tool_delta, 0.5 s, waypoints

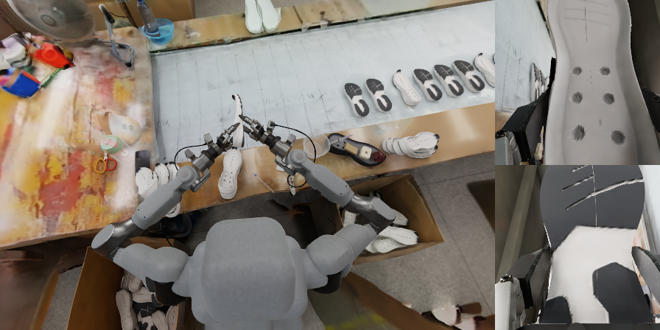R -33 853 540, -80 -1 60, 0 100 1, 73. L -38 855 502, 69 -1 72, -1 -100 0, 75. Camera 1119, 0 93 37, 100 0 0

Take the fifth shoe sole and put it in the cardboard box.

R503500491500499500518 L502502488499500500477
